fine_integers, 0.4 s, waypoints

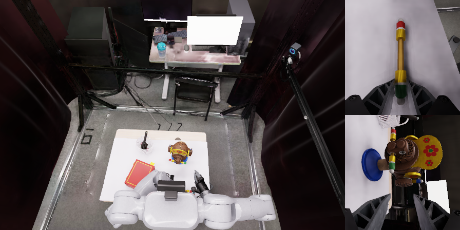R 281 -148 192, 91 35 -22, 25 -6 97, 32. L 201 -21 46, -6 -49 -87, -99 13 0, 16. Camera -105 -16 1518, 54 3 -84, 4 -100 -1
28061,-14764,19182,12840,16049,14291,3211,20067,-2101,4615,17876,-20401,4784,1584

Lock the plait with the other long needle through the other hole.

28067,-14760,19192,12843,16054,14281,3224,20375,-2015,7192,17748,-20642,5105,0
